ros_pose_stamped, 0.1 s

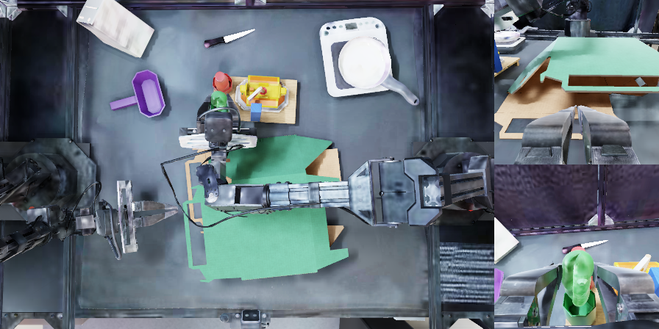R 172 67 120, 94 2 -34, 0 -100 -8, 29. L -62 172 70, 10 -98 -19, -99 -10 1, 0. Camera 2 4 852, 4 1 -100, 0 -100 -1
right_pose: {position: {x: 0.1723, y: 0.0670, z: 0.1198}, orientation: {x: -0.819, y: 0.023, z: -0.573, w: 0.031}}
right_gripper: {position: 0.0290}
left_pose: {position: {x: -0.0624, y: 0.1720, z: 0.0705}, orientation: {x: 0.576, y: -0.514, z: 0.470, w: 0.428}}
left_gripper: {position: 0.0000}

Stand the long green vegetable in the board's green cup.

right_pose: {position: {x: 0.1731, y: 0.0660, z: 0.0983}, orientation: {x: -0.816, y: 0.015, z: -0.577, w: 0.020}}
right_gripper: {position: 0.0156}
left_pose: {position: {x: -0.0624, y: 0.1717, z: 0.0704}, orientation: {x: 0.576, y: -0.515, z: 0.470, w: 0.428}}
